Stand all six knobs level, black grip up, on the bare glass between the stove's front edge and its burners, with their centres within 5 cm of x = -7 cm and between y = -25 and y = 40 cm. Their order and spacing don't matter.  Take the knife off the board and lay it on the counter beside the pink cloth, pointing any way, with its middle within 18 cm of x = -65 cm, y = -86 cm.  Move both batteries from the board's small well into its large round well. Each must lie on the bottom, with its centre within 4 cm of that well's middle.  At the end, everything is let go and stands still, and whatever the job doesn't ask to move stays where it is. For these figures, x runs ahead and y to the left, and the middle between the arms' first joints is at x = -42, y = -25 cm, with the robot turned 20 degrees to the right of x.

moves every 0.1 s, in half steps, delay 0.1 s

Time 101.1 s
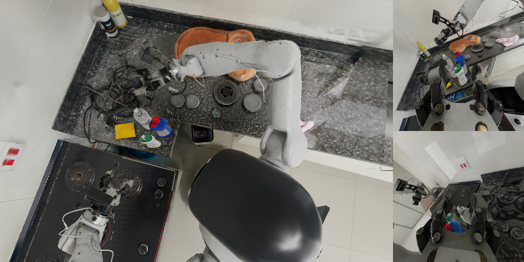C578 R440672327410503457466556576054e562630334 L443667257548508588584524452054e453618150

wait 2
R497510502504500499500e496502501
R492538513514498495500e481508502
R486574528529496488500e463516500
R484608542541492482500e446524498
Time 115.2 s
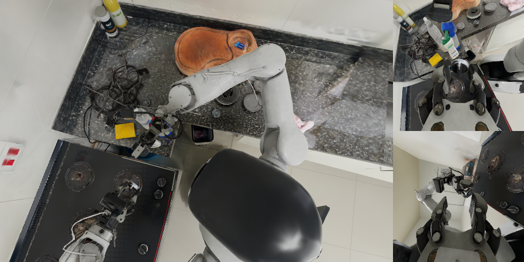C578 R447668265439508422485596522054e558647341 L443686239538549579584518448038e465608147

L501546452477496510490e524476515
L502548449476498508490
L502548449476498508490
L502548449477498510490
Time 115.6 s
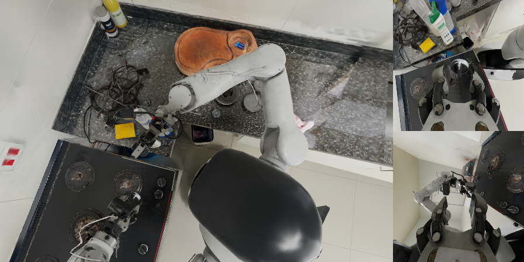C578 R447668265439508422485596522054e558647341 L443697229532564570584515448038e470604149

L502550449476498511490
L503546450476496508490
L503546450476496508490
L500548447477498510490
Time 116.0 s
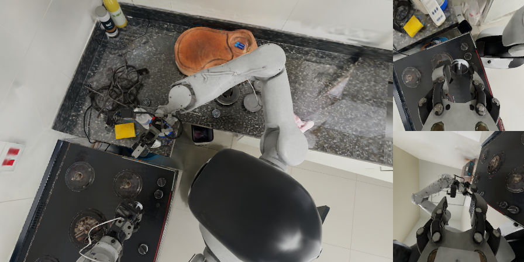C578 R447668265439508422485596522054e558647341 L443707218526577558584512447038e473601152

L503548450477498510490
L504548449476498508490
L505550446476498508490
L504548449476496508490
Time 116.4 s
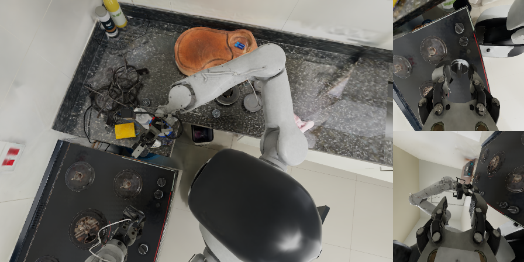C578 R447668265439508422485596522054e558647341 L442717207518588544584509447038e474599156

L504548449476496508490
L503550448476498508490
L504548449478498507490
L507548450478498507490
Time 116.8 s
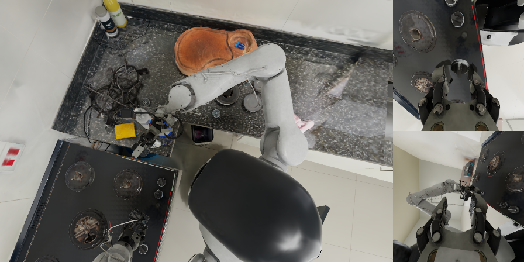C578 R447668265439508422485596522054e558647341 L441727196511595529585506448038e472599162

L506550448476496508490
L507550450475496506490
L507552452476498505490
L506554455479500506490
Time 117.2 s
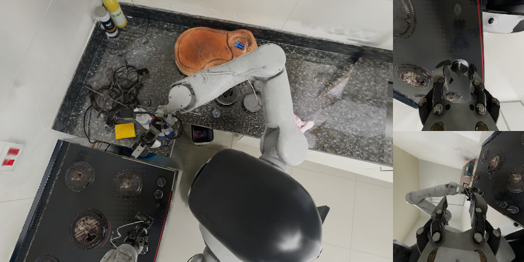C578 R447668265439508422485596522054e558647341 L441737186504599512587503450038e468600168

L508544464485500504490
L509542478491500502490
L506542488494500502490
L506540491494500499490
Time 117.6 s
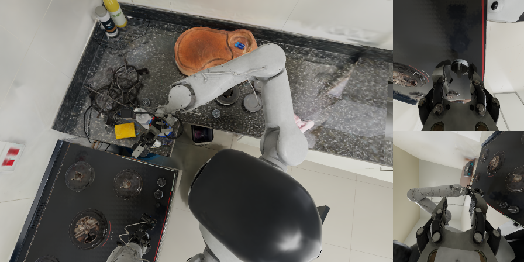C578 R447668265439508422485596522054e558647341 L441746179500600502587501450038e461605172

L504524495
L503520500
L500520503
L501520502
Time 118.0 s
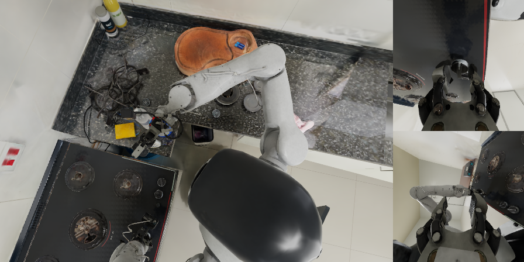C578 R447668265439508422485596522054e558647341 L442751178500600500587500451038e456609173

L501516502
L502514503
L501512504
L500512503
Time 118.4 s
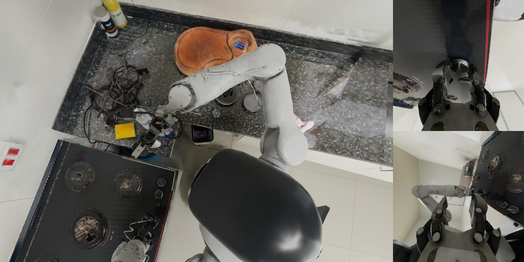C578 R447668265439508422485596522054e558647341 L442754178500600500587500451038e453612174

L500512503
L501510502
L501504502
L500504503
